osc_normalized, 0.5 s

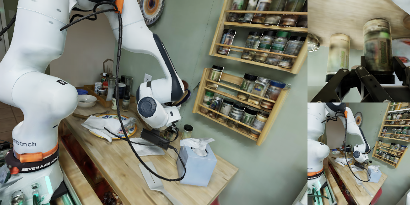R 547 -89 79, 76 20 -62, -26 97 0, 48. Camera -81 -524 514, 69 63 -37, 71 -68 17

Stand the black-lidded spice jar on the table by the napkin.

[-0.002, 0.000, -0.002, 0.000, 0.000, 0.000, 0.81]
